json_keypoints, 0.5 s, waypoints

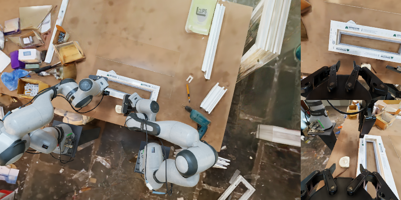R 307 -64 126, -5 62 -78, 100 7 -1, 88. L 353 100 143, 1 1 -100, 8 -100 0, 52. Camera 254 -266 1436, 10 2 -99, 22 -97 1
{"right": {"points": [313.1, -139.3, 219.5, 252.6, -68.3, 126.5, 360.5, -60.3, 125.5]}, "left": {"points": [352.2, 99.1, 263.0, 356.1, 63.8, 142.8, 350.5, 135.7, 143.2]}}

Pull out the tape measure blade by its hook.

{"done": true}
